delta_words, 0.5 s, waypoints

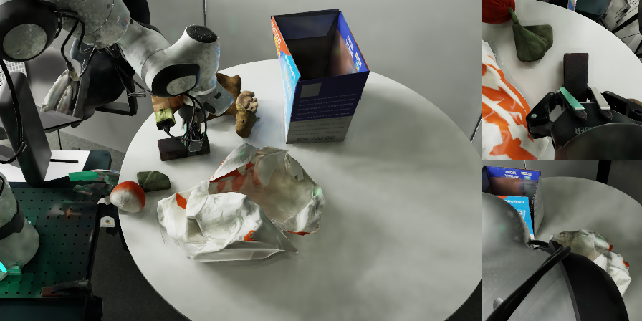R -120 1160 1052, -12 99 -3, -22 0 97, 47. Camera 1179, 0 76 65, 100 -1 0

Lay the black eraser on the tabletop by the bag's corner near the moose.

R left 1 up 1 tipaway 0 open 16
